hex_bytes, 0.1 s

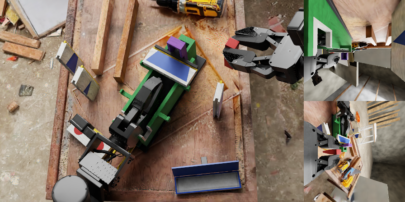R 64 686 362, -75 42 51, 56 0 83, 22. L -114 765 310, 56 1 83, 1 -100 1, 23. Camera 849, -16 93 33, 99 17 0

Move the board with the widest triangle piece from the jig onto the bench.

800800800800800800EE67FD7FE7FC800800800B94
